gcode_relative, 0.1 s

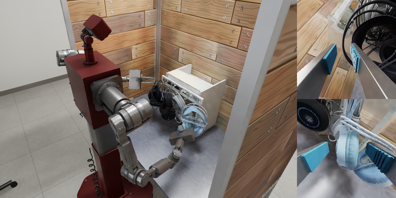R 471 -226 176, 79 57 -21, 59 -65 47, 73. L 498 191 326, 80 -61 -3, -35 -42 -84, 27. Camera -288 -869 1057, 48 67 -56, 81 -58 0

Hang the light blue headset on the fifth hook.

T1 G91 G1 X-6.1 Y-4.2 Z0.8 A0.0 B0.2 C0.0 S74.0
T2 G91 G1 X0.0 Y0.0 Z0.0 A0.0 B0.0 C0.0 S27.5
